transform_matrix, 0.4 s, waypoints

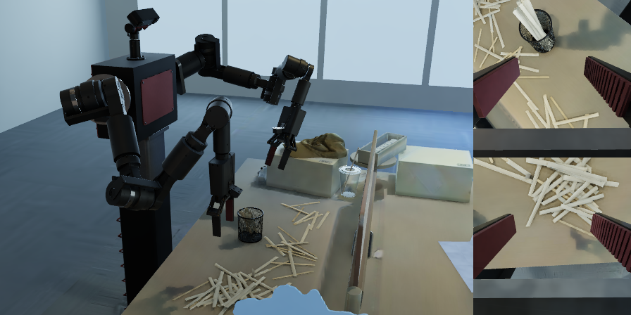R 446 -434 181, 0 2 -100, -1 -100 -2, 86. L 468 -2 219, -20 -44 -87, -75 64 -15, 77. Camera 943 -1675 885, -32 88 -34, 94 35 0
right matrix: 1.000 -0.011 0.002 0.446 -0.011 -1.000 0.022 -0.434 0.002 -0.022 -1.000 0.181; gripper: 0.086
left matrix: -0.630 -0.750 -0.202 0.468 -0.624 0.644 -0.443 -0.002 0.462 -0.153 -0.874 0.219; gripper: 0.077

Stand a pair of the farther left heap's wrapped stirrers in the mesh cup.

right matrix: 1.000 -0.012 0.003 0.446 -0.012 -1.000 0.021 -0.434 0.002 -0.021 -1.000 0.181
left matrix: -0.672 -0.716 -0.189 0.474 -0.603 0.677 -0.421 0.006 0.429 -0.169 -0.887 0.205; gripper: 0.078
